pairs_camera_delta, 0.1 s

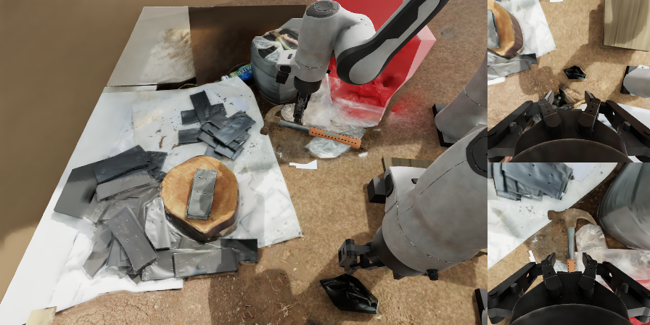R 175 -156 955, 0 56 83, 36 -78 52, 58. L 212 174 507, 0 55 84, 99 8 -6, 68. Camera 806, 0 -55 -83

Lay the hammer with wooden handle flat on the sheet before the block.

R: position x=-1 y=+3 z=+6 rotation rx=+0.4 ry=+0.0 rz=+0.0 grip=-6
